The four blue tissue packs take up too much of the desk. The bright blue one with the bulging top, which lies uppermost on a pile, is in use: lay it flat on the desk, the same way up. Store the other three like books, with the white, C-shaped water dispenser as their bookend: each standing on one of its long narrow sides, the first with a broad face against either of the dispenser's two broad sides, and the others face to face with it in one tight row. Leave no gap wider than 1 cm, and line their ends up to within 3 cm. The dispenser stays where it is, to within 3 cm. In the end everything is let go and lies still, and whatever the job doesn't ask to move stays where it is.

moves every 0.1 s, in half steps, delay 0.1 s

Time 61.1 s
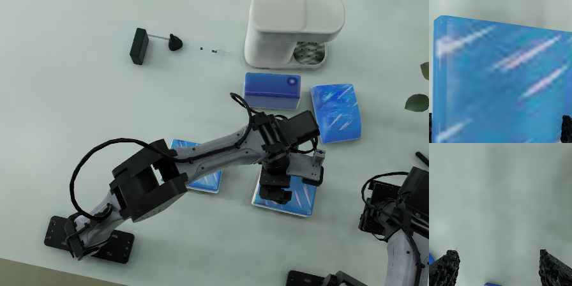C577 R582756277503597525478525406063 L536759288530589467479472406092

L507500503505502493500
L507500503505500493500
L507500503505500495500
L505500503
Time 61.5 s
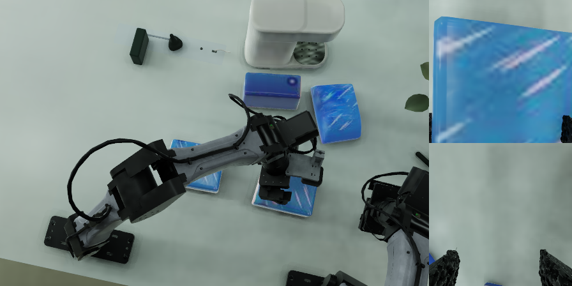C577 R582756277503597525478525406063 L537759288532589467478473406092

L505502503
L503502503
L499502504
L497502505
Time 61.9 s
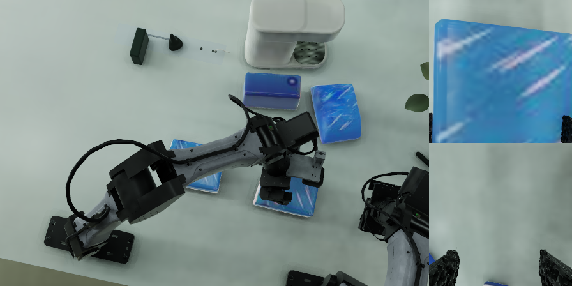C577 R582756277503597525478525406063 L538759287534588468477475406092

L497502503
L497502503
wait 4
L495502497502500502495
L496504493506500501495
L496502491508500500495
L496502489510500500495
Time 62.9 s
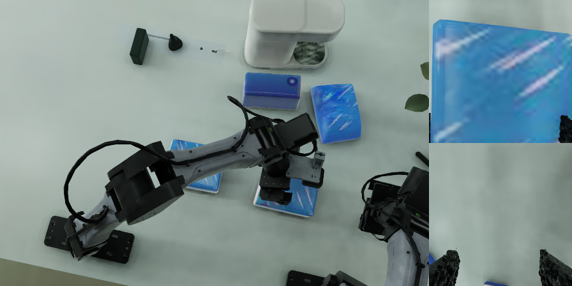C577 R582756277503597525478525406063 L538758287535589469477476406089

L495500487514500499495
L494500483516500499495
L492500481520500500495
L491500479522500499495
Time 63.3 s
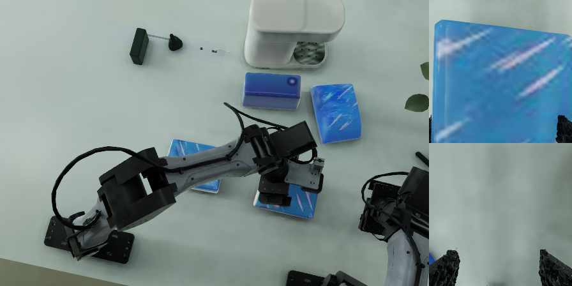C577 R582756277503597525478525406063 L537757286538590477477485404085

L491498475524500499500
L488498474526500498500
L488498472529500500500
L488498472529498500500
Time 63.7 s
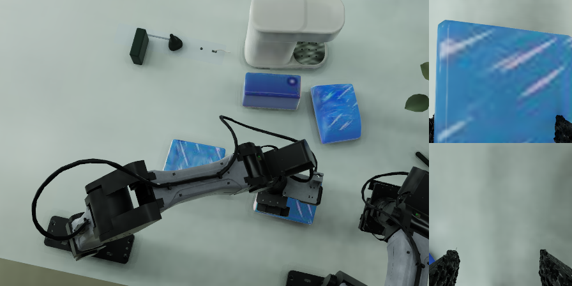C577 R582756277503597525478525406063 L537755283541591490476500403083

L488498472533498499500
L486498472534498497500
L487498478532496497500
L489500486528496498500
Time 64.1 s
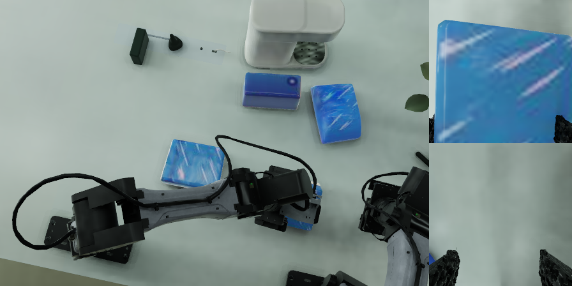C577 R582756277503597525478525406063 L536753278545589508477521405082

L490500492524494499500
L490498494522494497500
L491498496524494497500
L493496497524494497500
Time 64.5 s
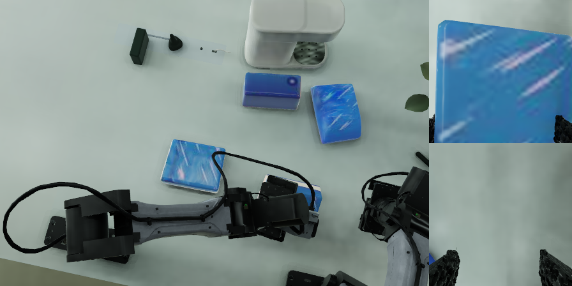C577 R582756277503597525478525406063 L536752275548585522478535409082

L494494499526494496500
L494492499525494494500
L492490502525494494500
L494488501527492492500
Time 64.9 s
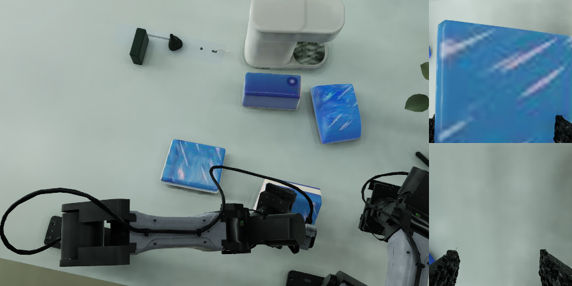C577 R582756277503597525478525406063 L535751273550580533480548415082

L495486503527492492500
L497484503527492492500
L495482495533494491500
L494480489541494489500
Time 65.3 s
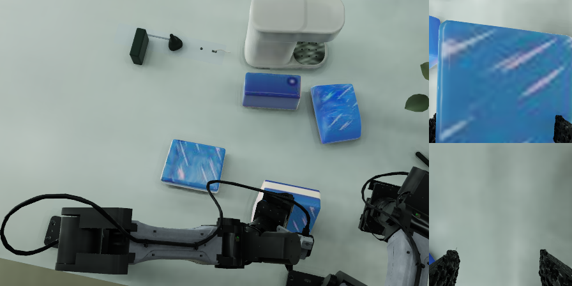C577 R582756277503597525478525406063 L535750272552574543483559421082

L489490478543496491500
L488498474541498493500
L485504467518500500500
L483512459497500507500
